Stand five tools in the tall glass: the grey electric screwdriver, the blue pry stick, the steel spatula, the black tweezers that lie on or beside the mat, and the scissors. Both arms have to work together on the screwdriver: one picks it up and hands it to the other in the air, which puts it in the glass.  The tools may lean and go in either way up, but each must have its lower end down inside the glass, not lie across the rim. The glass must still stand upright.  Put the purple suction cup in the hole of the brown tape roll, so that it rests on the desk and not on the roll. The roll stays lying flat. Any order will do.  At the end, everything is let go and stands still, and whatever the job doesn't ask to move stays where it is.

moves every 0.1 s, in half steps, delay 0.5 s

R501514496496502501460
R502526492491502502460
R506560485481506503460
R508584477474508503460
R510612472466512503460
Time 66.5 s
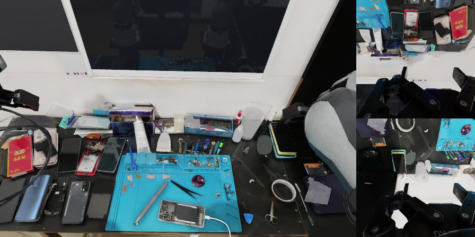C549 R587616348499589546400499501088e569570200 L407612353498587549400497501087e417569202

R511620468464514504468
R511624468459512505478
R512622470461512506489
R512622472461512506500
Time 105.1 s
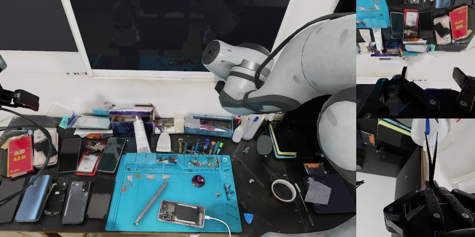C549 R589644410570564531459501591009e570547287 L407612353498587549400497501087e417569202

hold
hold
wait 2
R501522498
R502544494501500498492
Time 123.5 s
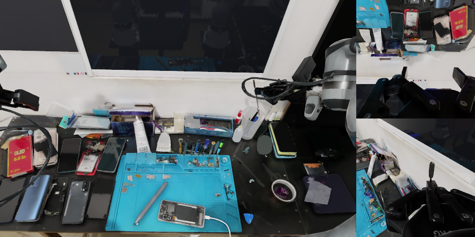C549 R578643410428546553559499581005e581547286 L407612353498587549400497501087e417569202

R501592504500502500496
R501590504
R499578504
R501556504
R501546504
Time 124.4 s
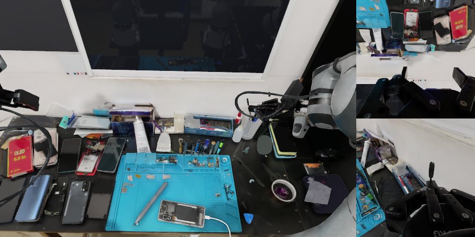C549 R578666409429546553560500580005e585553298 L407612353498587549400497501087e417569202

R501500502500500500513
hold
hold
hold
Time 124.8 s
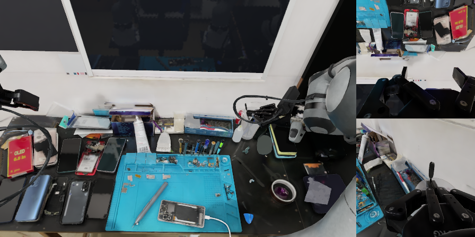C549 R578673409429546553560500580005e586556303 L407612353498587549400497501087e417569202

hold
hold
R500474500 L509510496498502501460
R498448499502498501500 L519522493493504502460
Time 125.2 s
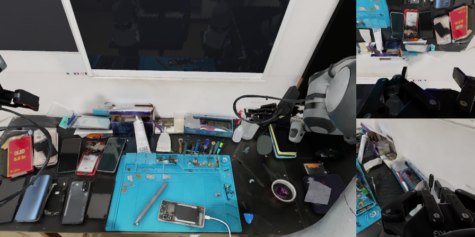C549 R578673410429546553560500580019e586556303 L407612353498587549400497501087e417569202

R486430484521476493522 L544548483486508505460
R474438466539456488522 L563566476480512505462
R470454457549446489518 L581586470474514505471
R470458459556442486509 L586592468471516507480
R466456459556440484500 L590596467471516509490
R466458459554442484500 L590594467473516509500
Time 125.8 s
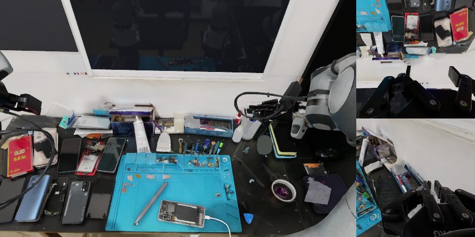C549 R578668411429545554560499580019e586554301 L408614352498588547400496503074e417569202

R466458457556442484500 L588594468473516509500
R467456456556442484500 L590594469471516507500
R466456457554440484500 L591596469471516507500
R468456458554440484500 L591594471471518507500
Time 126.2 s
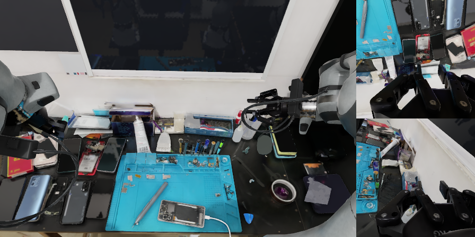C549 R571655402414536536519458589041e586553297 L426634345498596527402493517036e413564208

R466458457556440484500 L591592471473518509500
R468458458556442484500 L589592471473516509500
R468458458555442482500 L591592469471516507500
R468456458555442482500 L591594469471516507500
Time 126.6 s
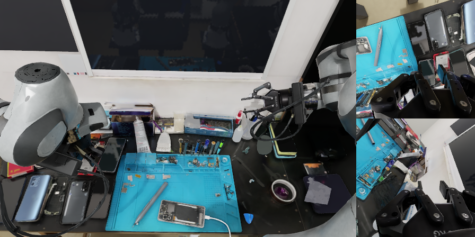C549 R563646393408537512477424562040e586552296 L444654337493600507405492531035e413553224

R467458456555442482500 L587594472473514507500
R469460456556442484500 L584594473475514510500
R473466462550450485500 L549576489484510506500
R476472466543456487500 L520562501495504503500
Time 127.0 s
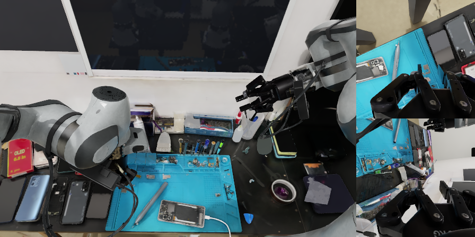C549 R557639386412546491453413516040e583550293 L460672330487599490410493544035e419544247

R486482475529470491500 L496526505
R490490485516482494500 L498506499
R500500494507492498500
R501502496
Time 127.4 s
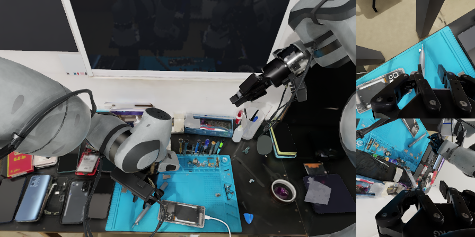C549 R549628377428565478450428452040e576545281 L479695322479593470417499555035e434546280

hold
hold
L500508500
L502520501
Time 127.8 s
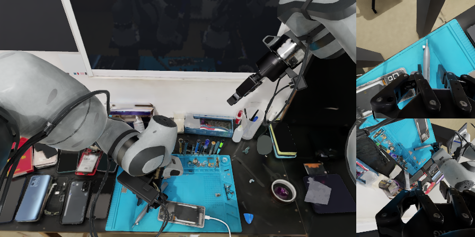C549 R546624373436574478458442430040e573544274 L480700322478593469417499556036e437549288

L504530501
L503534503499500498500
L503524505
L501516502
L501508502500500500464
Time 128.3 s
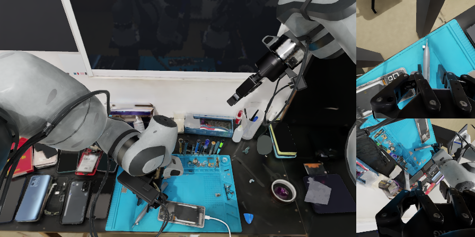C549 R546624373436574478458443430040e572544274 L480701322478593469417499556036e438549289

L500504500500500500464
L499504502500500500468
L499504502500500500478
L499504502500500500485
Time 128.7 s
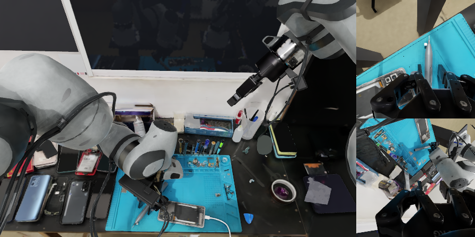C549 R546624373436574478458443430040e572544273 L481706322479593469417500556036e439551293

L500504500500500500485
L500504500500500500485
hold
hold
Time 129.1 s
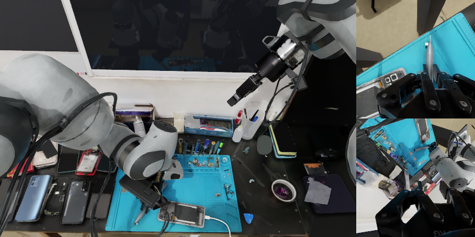C549 R546624373436574478458443430040e572544273 L481706322479593469417500556015e439552293

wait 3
L501476502
L501450502501500498490
L526416528510512486490
L549406549520524474490
L565412566526528466490
L567420572527532464490
L568422577527532462490
L571418575527532462490
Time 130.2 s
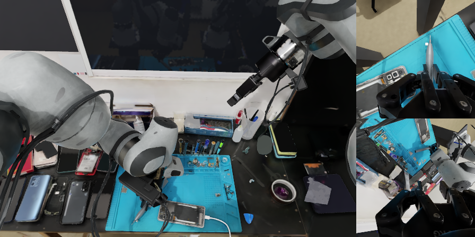C549 R546624373436574478458443430040e572544273 L481703323479593469417500556015e438550291

L571418575527534462490
L571418575527534462490
L567426566524530465490
L558434560521526468490
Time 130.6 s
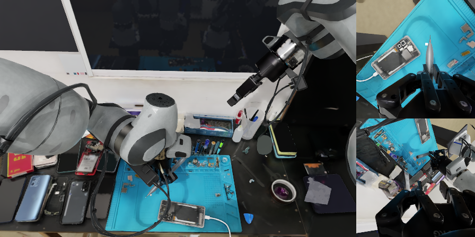C549 R546624373436574478458443430040e572544273 L496682339499600492435505575015e432545275

L539456538514518479490
L526472526508512486490
L512488509504506495490
L505494504
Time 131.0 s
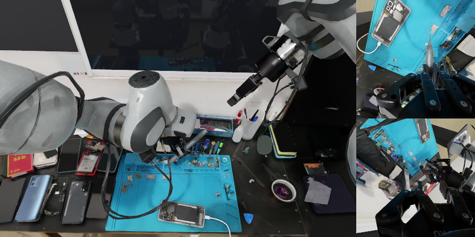C549 R546624373436574478458443430040e572544273 L509667354523597508454503589015e430544271

hold
hold
hold
hold
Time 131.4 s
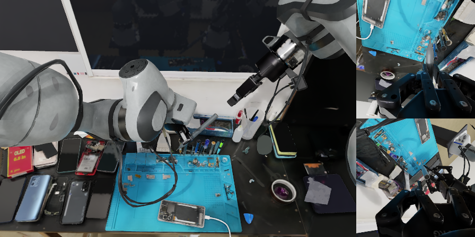C549 R546624373436574478458443430040e572544273 L518657364541590515468499595015e430544273

R492510498
R485518496
R471534494502502501500
R463540492
R465540490
R471532494
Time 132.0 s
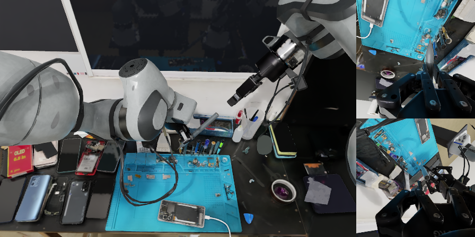C549 R546625373436574478458443430040e572544273 L519657364541590514468499595015e430544273

R474528495
R472530495
R478524496
R484516500
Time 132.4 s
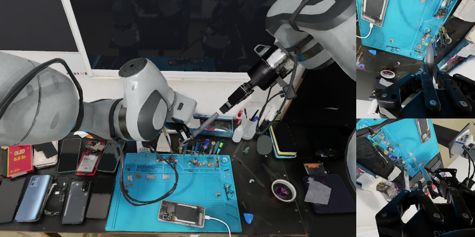C549 R540631371436574478458443430040e571543272 L519656364541590515468499595015e430544273

R494506500502502501460
R498502501502502501460
R498500501502500501463
R497498503500500500474
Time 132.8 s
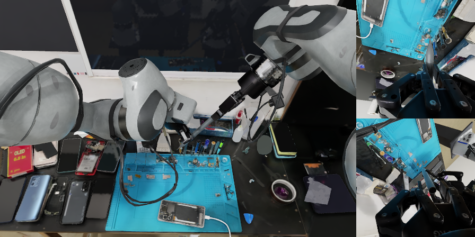C549 R536637369436574478458443430040e571543272 L519656364541590515468499595015e430544273

R497500503500500500484
R499500504500500500485
R499500502500500500485
hold
